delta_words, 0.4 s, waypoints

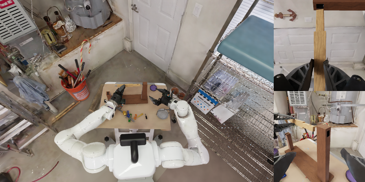R 149 1015 576, -70 30 65, 68 1 73, 85. L -87 1017 630, 45 1 89, 0 100 -1, 21. Camera 1283, 2 86 50, 100 -2 0

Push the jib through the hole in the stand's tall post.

R right 0 L right 4 away 5 tipaway 0 close 21
